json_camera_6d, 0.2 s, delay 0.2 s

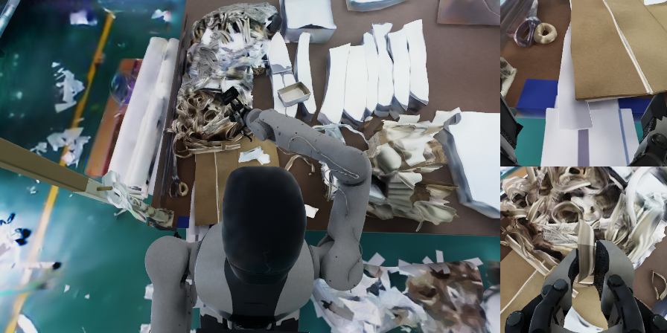R -79 -239 1040, -57 -38 73, 72 -66 21, 15. L -247 280 1063, 3 -87 48, 100 2 -2, 121. Camera 1166, -1 -33 -94
{"right": {"position": [-0.079, -0.239, 1.040], "rotation": [-0.402, -0.644, -0.651, 0.717, -0.663, 0.213], "gripper": 0.015}, "left": {"position": [-0.247, 0.280, 1.063], "rotation": [-0.006, -0.485, -0.875, 0.999, 0.025, -0.020], "gripper": 0.121}}

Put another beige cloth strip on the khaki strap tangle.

{"right": {"position": [-0.102, -0.293, 1.064], "rotation": [-0.296, -0.585, -0.755, 0.729, -0.649, 0.217], "gripper": 0.000}, "left": {"position": [-0.247, 0.280, 1.063], "rotation": [-0.006, -0.484, -0.875, 0.999, 0.024, -0.020], "gripper": 0.121}}
